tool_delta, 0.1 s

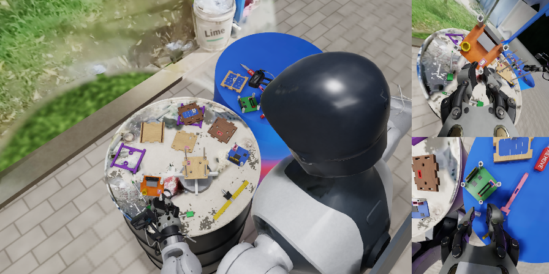R 232 1117 837, -43 86 26, 52 0 86, 25. L -139 1070 414, -30 13 94, 77 -56 32, 11. Camera 1192, 0 86 52, 100 0 0

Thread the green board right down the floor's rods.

R495499521500499500501 L500500500500500500489
